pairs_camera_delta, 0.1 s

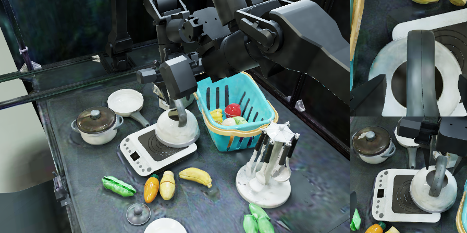R 34 -82 586, -43 9 90, 82 -39 42, 86. L 7 -48 816, 14 94 31, -94 22 -26, 50. Camera 672, 0 -74 -67

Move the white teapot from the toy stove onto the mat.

R: position x=+0 y=+0 z=+0 | L: position x=+2 y=+9 z=+3 rotation rx=+0.0 ry=+0.0 rz=-0.1 grip=-8
